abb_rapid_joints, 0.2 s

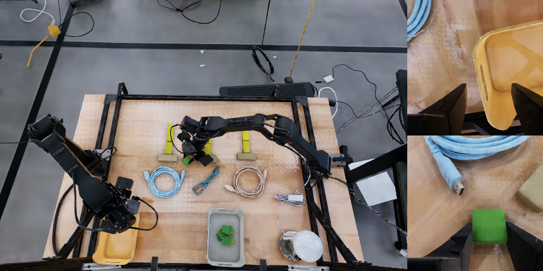R joints -13 138 101 -29 -30 -50, 49 79 13, -41 44 -80, 71 70 3, 27. L joints -45 84 62 -69 0 -34, -175 298 126, 1 1 -100, -98 19 -1, 37. Camera -298 11 1043, 41 0 -91, 2 -100 1
T_ROB_R: MoveAbsJ [-13.3,138.5,101.1,-29.1,-30.0,-50.5], vmax, fine, tool0;
T_ROB_R: g_MoveTo 26.8;
T_ROB_L: MoveAbsJ [-44.9,84.4,62.1,-68.6,0.1,-34.4], vmax, fine, tool0;
T_ROB_L: g_MoveTo 36.6;

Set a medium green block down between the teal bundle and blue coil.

T_ROB_R: MoveAbsJ [-13.3,138.6,101.0,-28.9,-30.0,-50.5], vmax, fine, tool0;
T_ROB_R: g_MoveTo 41.8;
T_ROB_L: g_MoveTo 36.7;
